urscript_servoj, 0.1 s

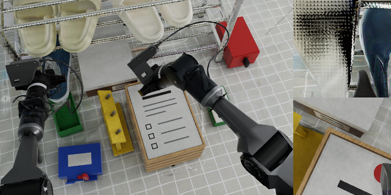R joints 29 120 -115 0 61 0, 466 -38 174, 43 21 -88, 48 -88 3, 0. L joints -3 118 -88 -1 6 1, 589 281 141, 85 -1 -53, -2 -100 -1, 34. Camera 19 79 997, 43 -10 -90, -22 -98 0
servoj([0.4992, 2.1010, -2.0036, -0.0057, 1.0671, 0.0044]) # right
rq_move(255) # right
servoj([-0.0594, 2.0515, -1.5276, -0.0209, 0.0987, 0.0095]) # left
rq_move(169) # left

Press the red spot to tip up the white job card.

servoj([-0.0601, 2.0510, -1.5257, -0.0060, 0.1399, 0.0116]) # left
rq_move(168) # left
